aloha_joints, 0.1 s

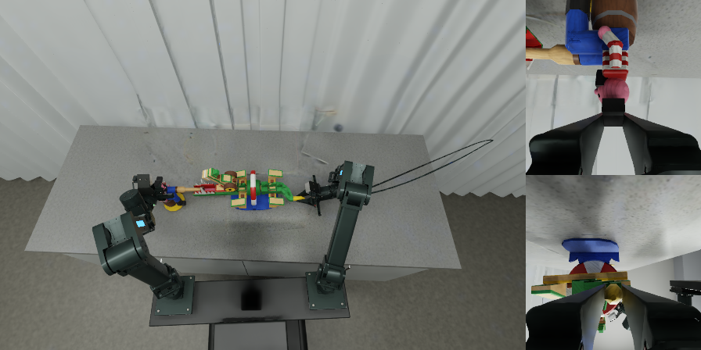R joints -17 137 78 -59 -61 -126, 338 -203 88, 0 91 -43, -100 0 0, 18. L joints 25 92 27 35 23 12, 374 360 187, 86 -1 -51, 1 100 -1, 20. Camera -93 -45 1137, 46 -1 -89, -3 -100 -1
[0.438, 1.598, 0.469, 0.608, 0.406, 0.211, 0.23, -0.301, 2.394, 1.360, -1.031, -1.060, -2.196, 0.21]

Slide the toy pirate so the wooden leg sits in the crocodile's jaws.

[0.408, 1.585, 0.449, 0.628, 0.365, 0.182, 0.04, -0.301, 2.394, 1.360, -1.031, -1.060, -2.196, 0.02]
